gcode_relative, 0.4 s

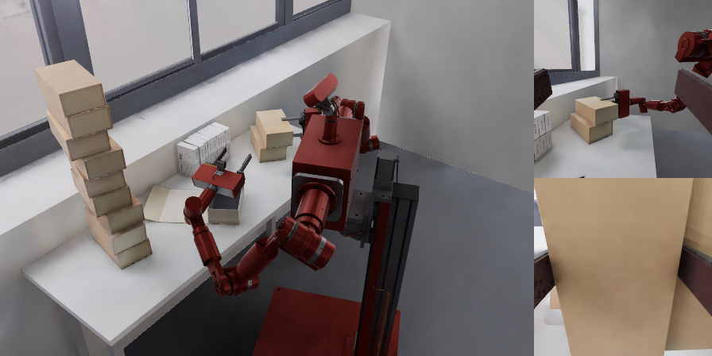R 352 -698 110, 91 41 1, 1 0 -100, 79. L 391 -115 307, -20 -95 26, -98 21 1, 94. Base. Head -12 41. Camera -121 1393 1293, 21 -80 -56, -97 -26 0

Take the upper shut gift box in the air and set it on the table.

T1 G91 G1 X0.4 Y0.2 Z0.9 A-0.1 B-0.1 C0.0 S32.8
